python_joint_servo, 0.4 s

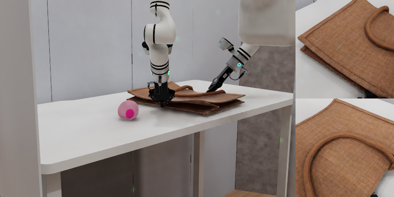R joints 3 106 -116 -82 53 36 -39, 337 -142 20, 46 44 -77, 69 -72 0, 0. L joints -76 -104 64 -82 -133 -61 177, 329 131 19, 40 -49 -78, -78 -63 0, 0. Camera -639 1169 322, 69 -69 -19, -71 -71 0
right.servo_j([0.058, 1.847, -2.024, -1.432, 0.929, 0.631, -0.673])
right.gripper.move(0.000)
left.servo_j([-1.334, -1.811, 1.124, -1.427, -2.326, -1.071, 3.084])
left.gripper.move(0.000)

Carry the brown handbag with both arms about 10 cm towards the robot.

right.servo_j([0.037, 1.740, -1.987, -1.570, 0.977, 0.708, -0.624])
left.servo_j([-1.369, -1.706, 1.170, -1.553, -2.250, -1.164, 3.089])
